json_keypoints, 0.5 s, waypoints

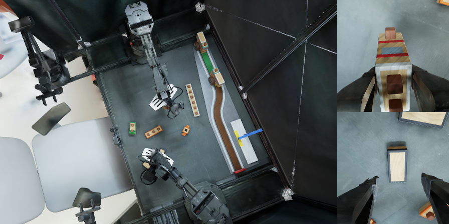R -137 -166 74, 0 0 -100, -69 72 0, 49. L -16 91 119, 0 -5 -100, -92 -40 2, 31. Camera -107 -197 1349, 8 18 -98, 93 -37 1
{"right": {"points": [-137.2, -165.3, 194.1, -113.6, -190.8, 74.1, -161.3, -140.8, 74.1]}, "left": {"points": [-15.4, 96.4, 238.8, -39.2, 80.7, 119.4, 7.6, 101.2, 118.3]}}

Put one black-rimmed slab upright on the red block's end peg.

{"right": {"points": [-137.3, -165.4, 134.1, -114.0, -190.6, 14.1, -161.3, -140.6, 14.2]}, "left": {"points": [-15.4, 96.3, 238.5, -24.8, 86.9, 118.8, -6.5, 95.0, 118.4]}}
